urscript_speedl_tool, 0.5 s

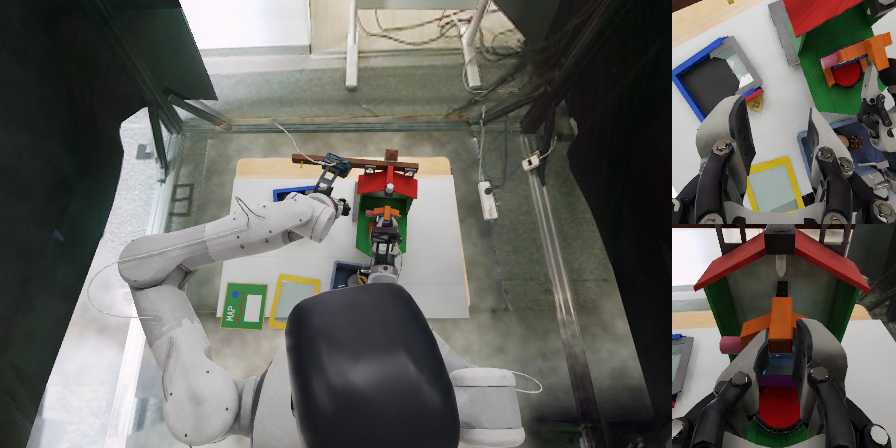R 138 1037 450, 10 2 99, 99 0 -10, 16. L -3 917 456, 26 79 56, 90 0 -43, 42. Camera 1239, -1 92 39, 100 1 0

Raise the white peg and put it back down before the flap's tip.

speedl(in_tool([-0.007, -0.002, 0.111, 0.02, -0.01, 0.02]), a=5) # right
rq_move(255) # right
speedl(in_tool([0.000, 0.000, 0.000, 0.00, 0.00, 0.00]), a=5) # left
rq_move(169) # left
